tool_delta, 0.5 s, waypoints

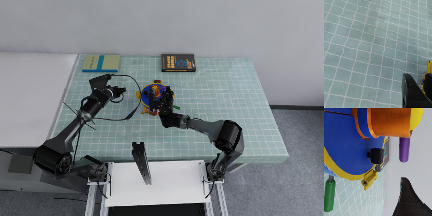R 41 733 544, 5 38 92, 1 -92 39, 31. L -228 714 534, 3 73 69, 96 -21 18, 17. Camera 968, 1 85 52, 100 -2 0

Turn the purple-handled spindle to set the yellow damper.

R513493498497505489501 L500500500500500500499
